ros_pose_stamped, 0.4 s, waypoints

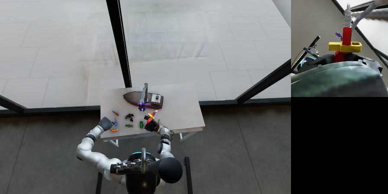R 290 -50 164, 11 12 99, 70 70 -16, 16, tips -28 74 130, -23 92 128, -57 44 58. L 275 246 41, -7 5 -100, 60 -80 -8, 19, tips 22 64 121, 22 86 124, 50 34 46. Camera 26 -8 1100, 42 -2 -91, -2 -100 1
right_pose: {position: {x: 0.2900, y: -0.0505, z: 0.1641}, orientation: {x: -0.078, y: 0.026, z: -0.380, w: 0.921}}
right_gripper: {position: 0.0164}
right_thumb: {thumb_x: -0.0283, thumb_y: 0.0740, thumb_z: 0.1303}
right_index: {index_x: -0.0233, index_y: 0.0917, index_z: 0.1280}
right_middle: {middle_x: -0.0572, middle_y: 0.0439, middle_z: 0.0577}
left_pose: {position: {x: 0.2746, y: 0.2463, z: 0.0409}, orientation: {x: -0.947, y: -0.317, z: 0.024, w: 0.035}}
left_gripper: {position: 0.0192}
left_thumb: {thumb_x: 0.0222, thumb_y: 0.0640, thumb_z: 0.1207}
left_index: {index_x: 0.0216, index_y: 0.0857, index_z: 0.1240}
left_middle: {middle_x: 0.0497, middle_y: 0.0342, middle_z: 0.0463}

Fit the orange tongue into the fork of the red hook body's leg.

right_pose: {position: {x: 0.2899, y: -0.0526, z: 0.1663}, orientation: {x: -0.067, y: 0.030, z: -0.384, w: 0.921}}
right_gripper: {position: 0.0000}
right_index: {index_x: -0.0235, index_y: 0.0924, index_z: 0.1282}
left_pose: {position: {x: 0.2809, y: 0.2472, z: 0.0366}, orientation: {x: -0.940, y: -0.341, z: 0.009, w: 0.019}}
left_gripper: {position: 0.0261}
left_thumb: {thumb_x: 0.0221, thumb_y: 0.0647, thumb_z: 0.1205}
left_index: {index_x: 0.0214, index_y: 0.0849, index_z: 0.1237}
